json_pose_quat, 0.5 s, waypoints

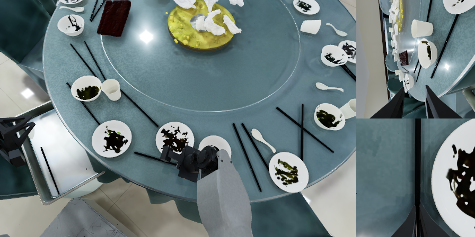R 558 -171 14, -13 38 -92, 95 32 0, 5. L 378 259 165, 93 0 -36, -36 -6 -93, 26. Camera 421 -213 737, 36 19 -91, 57 -82 5
{"right": {"position": [0.558, -0.171, 0.014], "rotation": [0.166, -0.571, -0.795, -0.121], "gripper": 0.005}, "left": {"position": [0.378, 0.259, 0.165], "rotation": [0.388, -0.598, 0.567, -0.413], "gripper": 0.026}}

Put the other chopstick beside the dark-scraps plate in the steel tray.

{"right": {"position": [0.559, -0.168, 0.068], "rotation": [0.163, -0.570, -0.796, -0.123], "gripper": 0.000}, "left": {"gripper": 0.027}}
